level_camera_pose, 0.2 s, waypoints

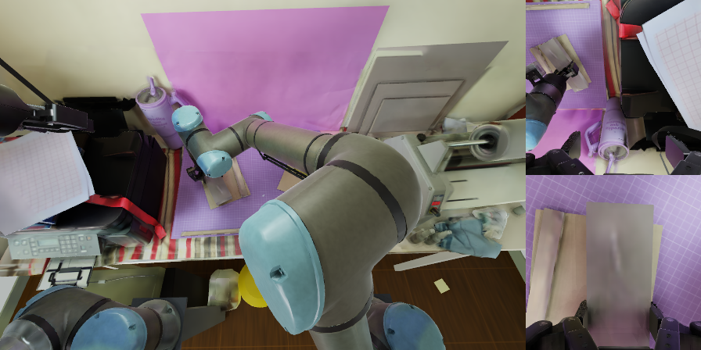R -193 733 406, 0 100 0, -88 0 -48, 61. L -384 334 298, -1 86 50, -100 0 -2, 87. Camera 779, 0 87 49, 100 0 0
R452683351500600500412500452061 L404584325499586550400500498087

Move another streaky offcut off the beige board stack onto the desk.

R460682352500600500417500445021
